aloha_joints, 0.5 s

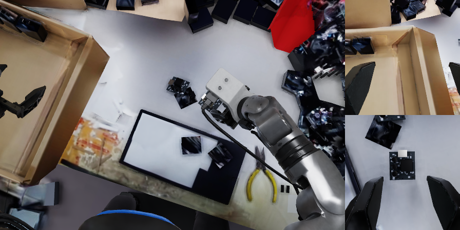R joints -57 -47 56 12 45 41 25, 318 -107 48, 26 42 -87, 83 -55 -1, 48. L joints -18 55 34 -22 -15 78 -58, 291 265 202, 72 -36 -59, -39 -92 7, 82. Camera 129 -21 888, 18 2 -98, 10 -99 0
[-0.318, 0.963, 0.600, -0.393, -0.257, 1.356, -1.004, 1.00, -0.994, -0.824, 0.976, 0.210, 0.778, 0.724, 0.442, 0.59]

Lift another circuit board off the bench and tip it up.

[-0.292, 0.908, 0.600, -0.418, -0.274, 1.293, -1.024, 1.00, -1.007, -0.694, 1.019, 0.395, 0.716, 0.640, 0.462, 0.57]
